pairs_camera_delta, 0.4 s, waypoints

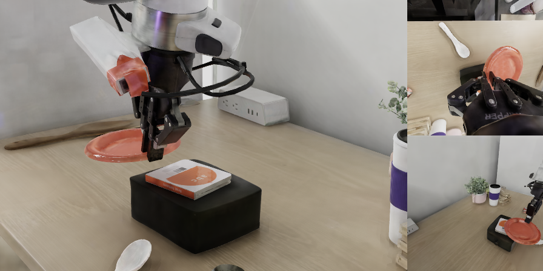R -71 18 811, -16 82 55, -50 -54 67, 15. Camera 426, 0 -95 -32

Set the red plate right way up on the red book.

position x=+66 y=+8 z=+21 rotation rx=+0.4 ry=-1.7 rz=-0.2 grip=-15
